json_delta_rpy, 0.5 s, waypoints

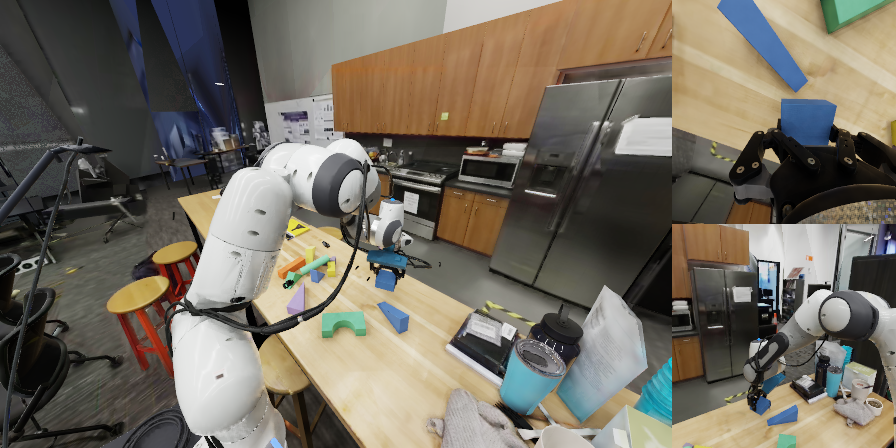R 603 -109 76, 0 1 -100, -10 99 1, 72. Camera -103 -315 688, 77 47 -44, 50 -86 -5

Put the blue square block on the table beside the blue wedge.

{"arm": {"position": {"x": -151.8, "y": -122.4, "z": 76.8}, "rotation": {"roll": -0.3, "pitch": -0.3, "yaw": 33.8}, "grip": 0.36}}
